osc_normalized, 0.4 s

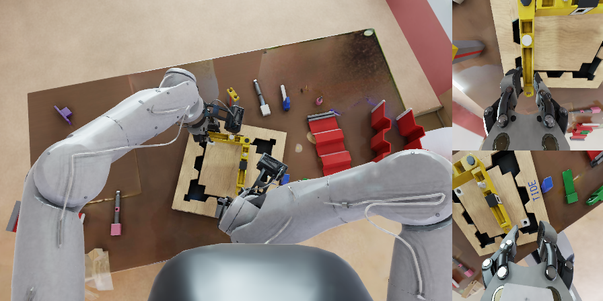R 330 -69 108, 39 -17 -90, -48 -88 -4, 39. L 507 79 85, -4 -26 -97, -99 14 0, 22. Camera 190 16 1005, 28 1 -96, 4 -100 0

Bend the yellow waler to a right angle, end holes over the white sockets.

[-0.061, -0.257, -0.028, 0.045, 0.054, -0.284, 0.33, -0.044, -0.224, -0.056, 0.000, 0.001, -0.016, 1.00]
